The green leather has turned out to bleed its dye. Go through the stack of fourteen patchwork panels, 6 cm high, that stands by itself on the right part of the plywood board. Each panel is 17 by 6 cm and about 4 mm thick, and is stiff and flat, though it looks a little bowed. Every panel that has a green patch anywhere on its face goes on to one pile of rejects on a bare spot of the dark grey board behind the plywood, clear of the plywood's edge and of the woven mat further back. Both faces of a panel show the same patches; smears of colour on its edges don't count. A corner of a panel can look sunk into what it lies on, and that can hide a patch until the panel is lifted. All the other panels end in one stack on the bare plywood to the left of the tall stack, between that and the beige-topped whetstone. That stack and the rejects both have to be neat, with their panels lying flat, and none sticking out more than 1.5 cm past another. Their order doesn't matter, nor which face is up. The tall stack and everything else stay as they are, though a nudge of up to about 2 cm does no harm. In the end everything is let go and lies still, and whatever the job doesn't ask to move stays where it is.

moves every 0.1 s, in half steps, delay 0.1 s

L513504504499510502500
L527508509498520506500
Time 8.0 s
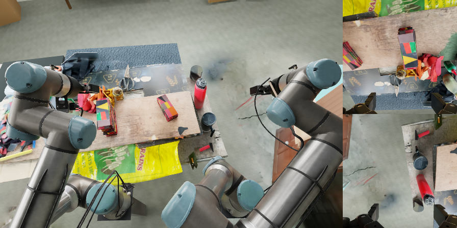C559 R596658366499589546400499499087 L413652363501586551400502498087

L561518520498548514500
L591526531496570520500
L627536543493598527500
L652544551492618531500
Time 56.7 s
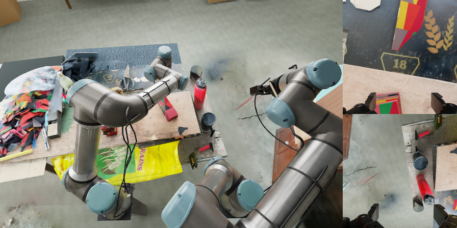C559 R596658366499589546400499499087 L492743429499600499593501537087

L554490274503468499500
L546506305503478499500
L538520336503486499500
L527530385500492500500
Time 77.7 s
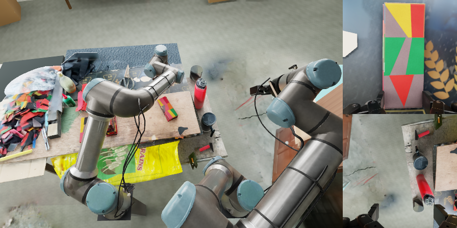C559 R596658366499589546400499499087 L485761459500600500598500517063

hold
hold
L500496500500500500524
L500496500500500500524
L501480498500500500524
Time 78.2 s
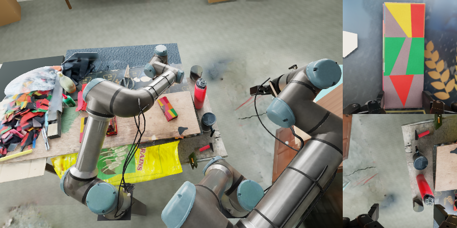C559 R596658366499589546400499499087 L485761459500600500598500517063

L501464496500500500524
L508428469500494500524
L516396444500488500507
L528402393500478500500
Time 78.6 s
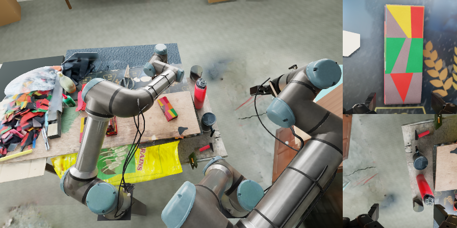C559 R596658366499589546400499499087 L485756457500600500598500519087

L540416349500472500500
L547440315500468500500
L551460296500466500500
L553472284500466500500
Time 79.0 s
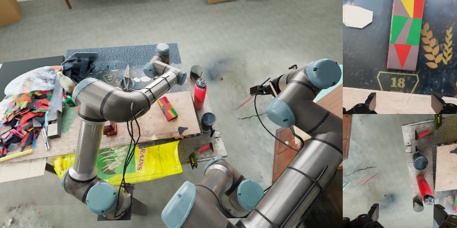C559 R596658366499589546400499499087 L490747439500600499595500530087

L554480280500464500500
L553488282500466500500
L552494286502468501500
L544510319502478501500
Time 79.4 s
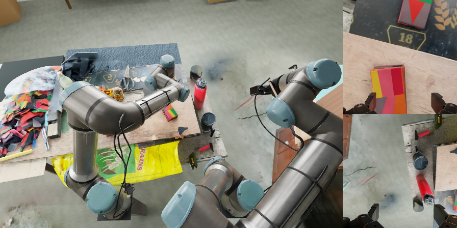C559 R596658366499589546400499499087 L496744413500600499590501544087

L536524350502486501500
L523532396500492500500
L516536432
L509532459
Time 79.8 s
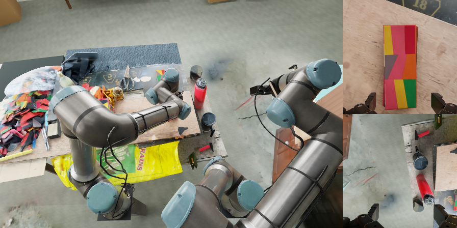C559 R596658366499589546400499499087 L500747397499600500587501549087

L505526477
L504516487
L502510492
L501508496
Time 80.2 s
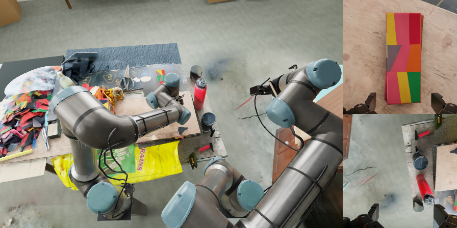C559 R596658366499589546400499499087 L501750394500600500587500550087

L501504496
L501504498
hold
hold
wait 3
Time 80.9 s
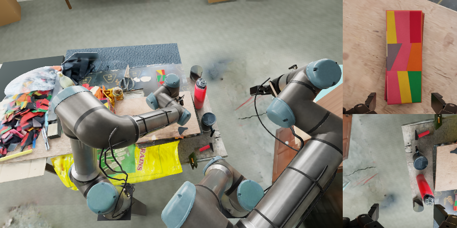C559 R596658366499589546400499499087 L501751394500600499587500549087

L502510501
L504522501500498500500
L504526501
L504526501
L504520501
L502514501
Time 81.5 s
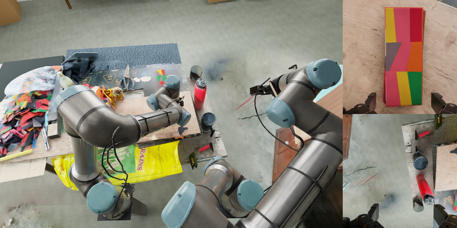C559 R596658366499589546400499499087 L501754394500600499587500550087

L502508501
L500506500
hold
hold
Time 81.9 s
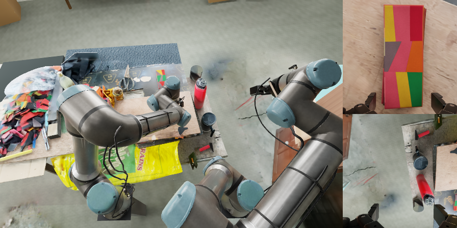C559 R596658366499589546400499499087 L501755394500600499586500550087

hold
hold
hold
L499498502500498500469
L499498502500498500469
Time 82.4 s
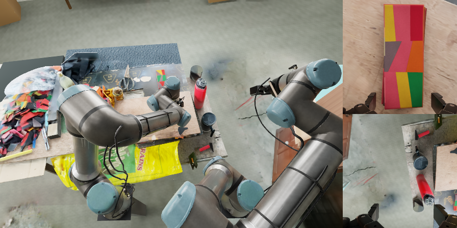C559 R596658366499589546400499499087 L501755394500600499586500550087

L499498502500498500469
hold
L500498500500500500479
L502498501500500500493
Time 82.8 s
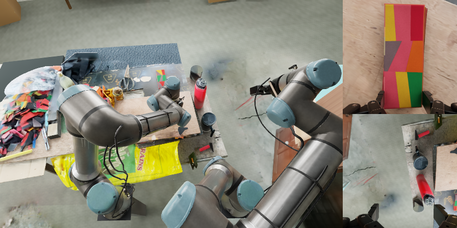C559 R596658366499589546400499499087 L501755394500600499586501551063

L500490500500500500493
L500480500500500500493
L500466500
L502454501
L502456501
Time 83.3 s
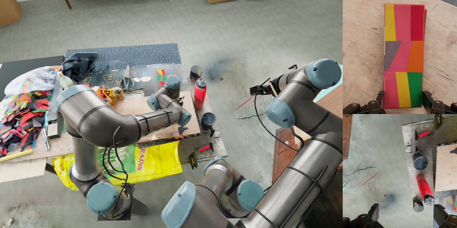C559 R596658366499589546400499499087 L501752394500600499586501551063

L500462500
L500474500
L500484500
L500490500
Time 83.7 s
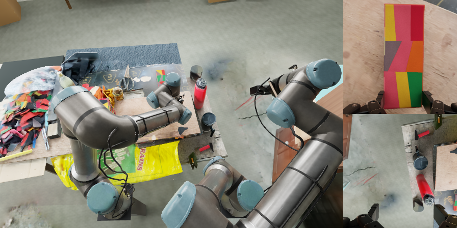C559 R596658366499589546400499499087 L501748394500600499586501551063

L500494500
hold
hold
hold
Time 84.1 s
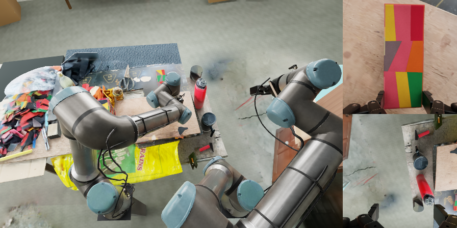C559 R596658366499589546400499499087 L501748394500600499586501551063

hold
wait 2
L498494514500500500466
L493486529
L482484576500508500490
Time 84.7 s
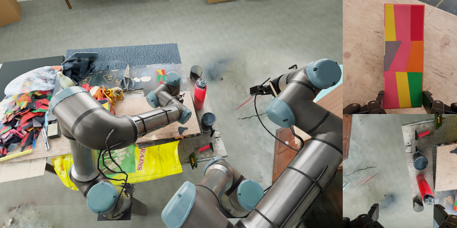C559 R596658366499589546400499499087 L501747395500600500586500551063

L468488618500516500490
L459496661500524500490
L449502692500532500490
L443508709500536500490
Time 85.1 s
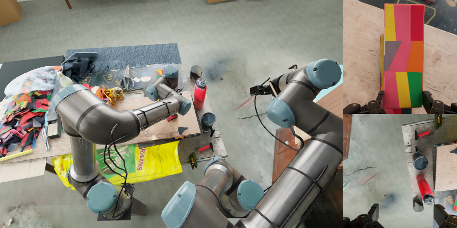C559 R596658366499589546400499499087 L498745410500600500589500545063

L440510720500540500490
L438516724500540500490
L438520726500540500490
L444544700500534500490
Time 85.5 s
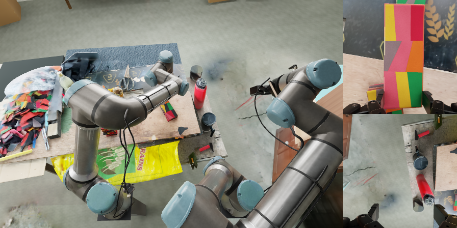C559 R596658366499589546400499499087 L490747440500600500596500528063

L451566673499528502490
L462576624499518502490
L474580582499512502490
L483568547499506502490
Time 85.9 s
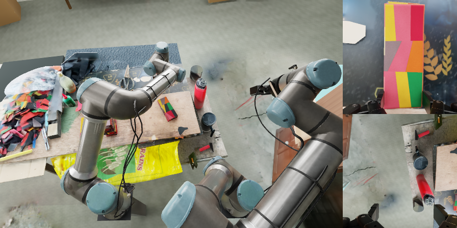C559 R596658366499589546400499499087 L486753456500600500598500519063

L490556526
L496538513
L498524508
L499514504
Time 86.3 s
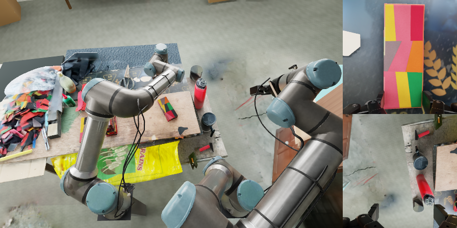C559 R596658366499589546400499499087 L485759459500600500598500518063

L499508502
L499506502
L500504500
L500504500
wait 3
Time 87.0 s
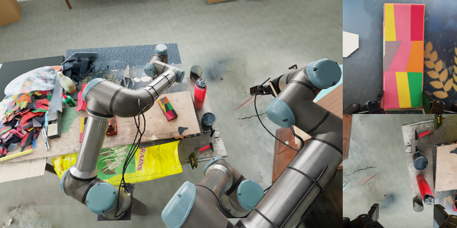C559 R596658366499589546400499499087 L485760459499600500598501518063

hold
L500498500500500500524
L500496500500500500524
L501482498500500500524
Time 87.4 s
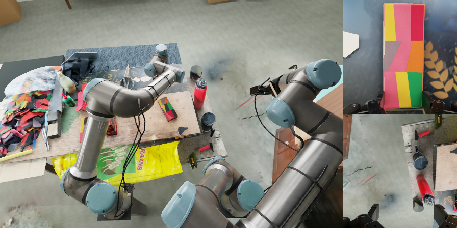C559 R596658366499589546400499499087 L485760459499600500598501518063

L501466496500500500524
L509436465501494498524
L516406436501488498507
L530412386501480498500
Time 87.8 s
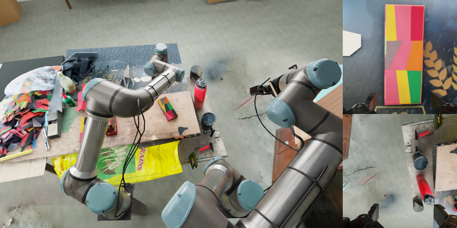C559 R596658366499589546400499499087 L485756457499600500598501519087

L540428343500472500500
L547448314500468500500
L553464296500466500500
L554474286500464500500
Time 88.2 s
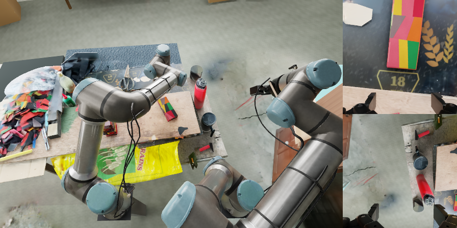C559 R596658366499589546400499499087 L490748438499600499595501530087

L553480282501464498500
L552488286501466498500
L551494289501468498500
L542510322500478500500
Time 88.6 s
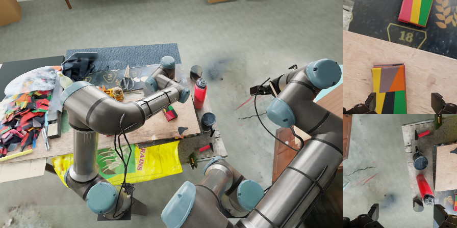C559 R596658366499589546400499499087 L497746413500600499590501544087

L534522355500486500500
L524530400500492500500
L515534433
L508528461
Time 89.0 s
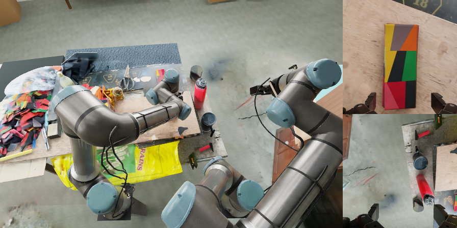C559 R596658366499589546400499499087 L500749397499600499587501549087

L505524478
L504514489
L502508494
L501506496
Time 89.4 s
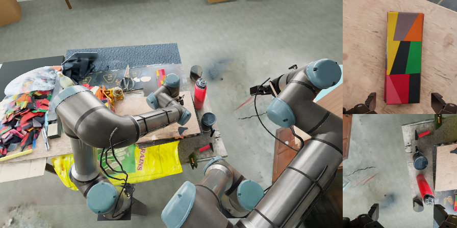C559 R596658366499589546400499499087 L501751394500600500587500550087

L501504498
hold
hold
hold
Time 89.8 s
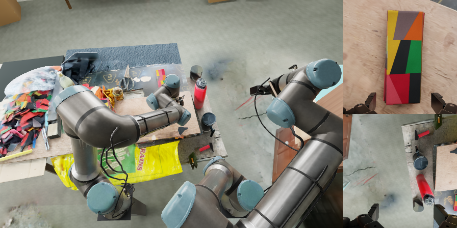C559 R596658366499589546400499499087 L501752394500600500587500550087

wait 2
L501510498
L503522499500502500500
L503526499
L502526501
L502520501
L500514500500502500500
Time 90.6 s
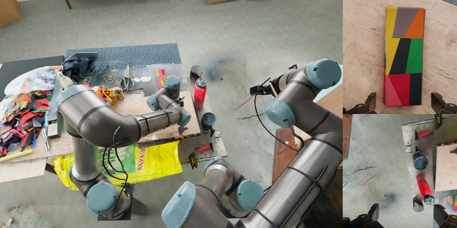C559 R596658366499589546400499499087 L501755394500600500587500549087

L500508500
L500504500
hold
hold
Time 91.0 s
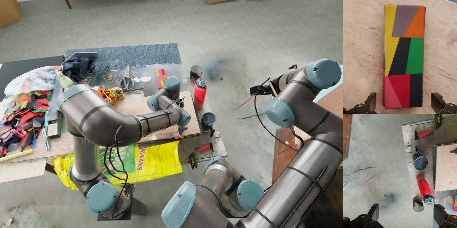C559 R596658366499589546400499499087 L501756394500600500587500548087

hold
L499500502500500500469
L499500502500500500469
L499500502500500500469
hold
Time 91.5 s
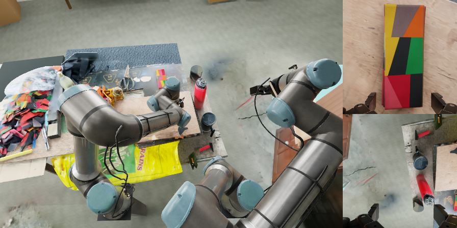C559 R596658366499589546400499499087 L501756394500600499588501548077

L500500500500500500479
L500500500500500500494
L500490500500500500494
L500480500500500500494
L500466500
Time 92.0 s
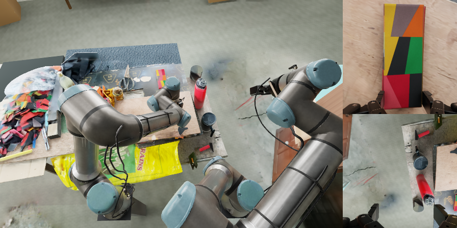C559 R596658366499589546400499499087 L501756394499600499588501548063

L500452500
L500456500
L500462500
L500474500
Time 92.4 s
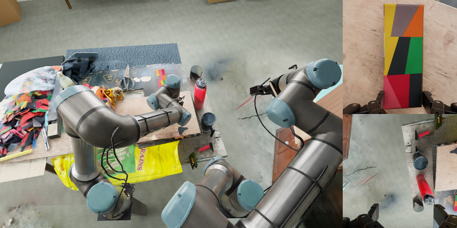C559 R596658366499589546400499499087 L501751394499600499588501548063

L500482500
L500490500
L500494500
L500496500
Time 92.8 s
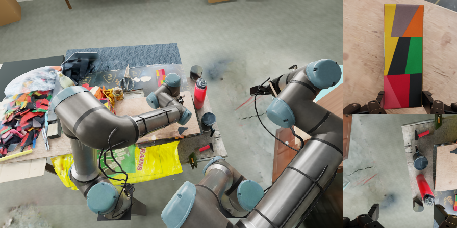C559 R596658366499589546400499499087 L501749394499600499588501548063

L500496500
hold
hold
hold
hold
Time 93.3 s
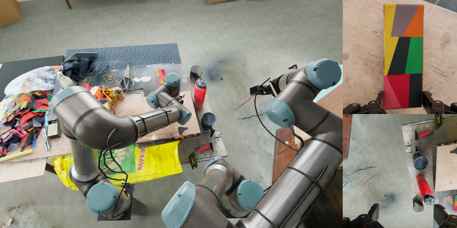C559 R596658366499589546400499499087 L501749394500600499588501548063

L496492513500500500467
L493484529
L480482575500508500490
L470484619500514500490
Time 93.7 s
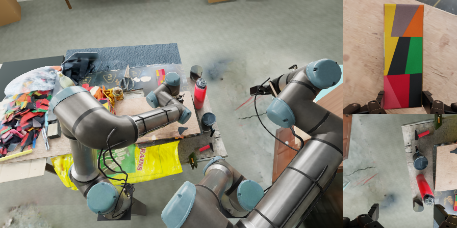C559 R596658366499589546400499499087 L501747396500600500588500548063

L459490661500522500490
L449496692500528500490
L443502709500534500490
L440504720500536500490
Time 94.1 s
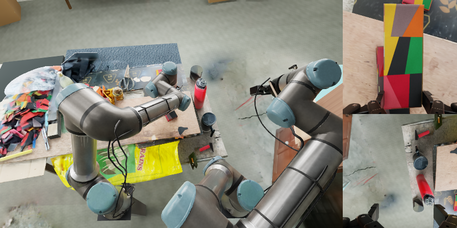C559 R596658366499589546400499499087 L496746416500600500592500540063

L438510724500538500490
L438514726500538500490
L444538700500532500490
L450562675499526502490
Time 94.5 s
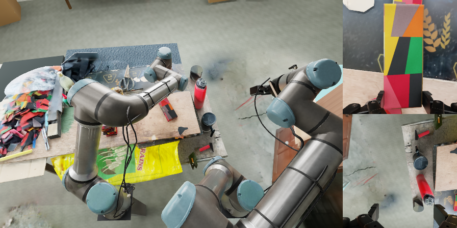C559 R596658366499589546400499499087 L489746443500600500597500525063

L464576625499516502490
L475580584499510502490
L484570549
L491558527
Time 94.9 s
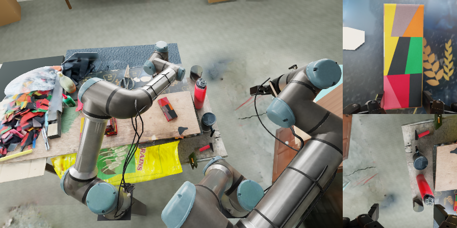C559 R596658366499589546400499499087 L485754457500600500598500518063

L496540513
L498526506
L497516503
L497512501
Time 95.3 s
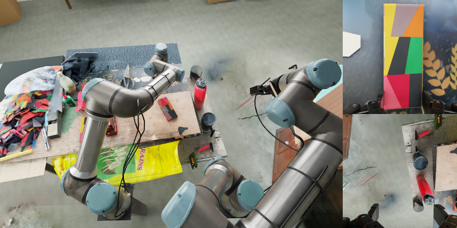C559 R596658366499589546400499499087 L485758459500600500598500518063

L497508501
L500506500
L500504500
hold
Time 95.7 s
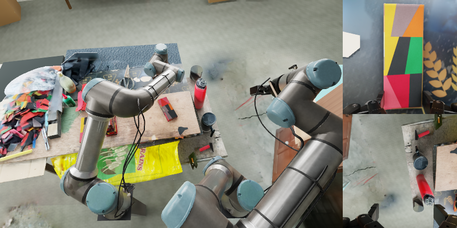C559 R596658366499589546400499499087 L485759459500600500598500518063

hold
hold
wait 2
L500498500500500500524
L500496500500500500524
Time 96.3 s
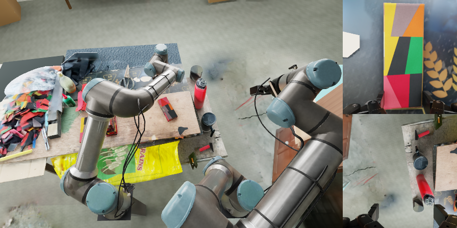C559 R596658366499589546400499499087 L485759459499600500598501518063

L502478494500500500524
L503460490500500500524
L513436445500492500524
L526418401501484498507
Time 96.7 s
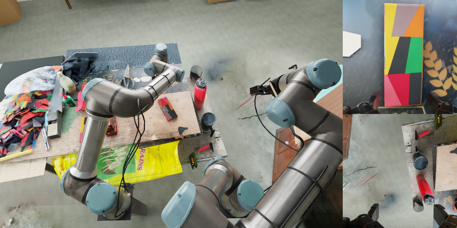C559 R596658366499589546400499499087 L485757458499600500598501518087

L539430347501474498500
L549444308501466498500
L555462282501462498500
L558474267500460500500
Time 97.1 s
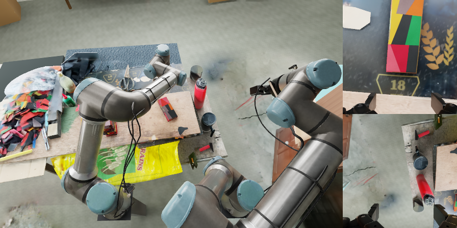C559 R596658366499589546400499499087 L490749440500600500596500529087

L560482261500460500500
L560486257500460500500
L552502286500468500500
L543518314500478500500
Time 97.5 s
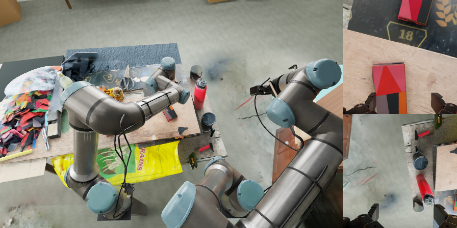C559 R596658366499589546400499499087 L497746411500600500590501544087

L531530365500488500500
L521538408500494500500
L511534445
L508528469
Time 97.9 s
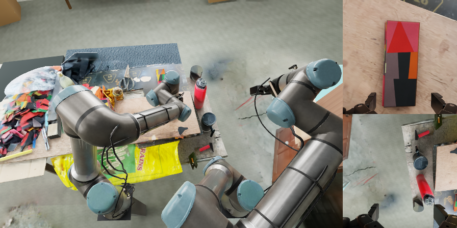C559 R596658366499589546400499499087 L501750396499600499587501549087

L503520484
L502512492
L501508496
L501506496
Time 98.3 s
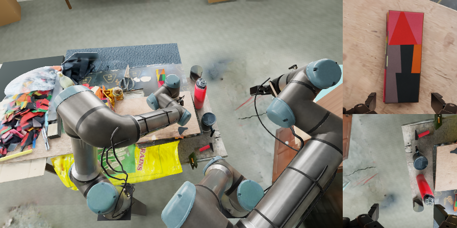C559 R596658366499589546400499499087 L501752394500600500587501549087

L501504498
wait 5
L498510499500504500500
L498522499500506500500
L498526499500508500500
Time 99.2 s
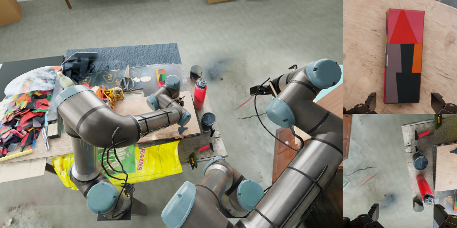C559 R596658366499589546400499499087 L501753394499600500587501549087

L498526499500508500500
L497520501
L497514501
L497508501
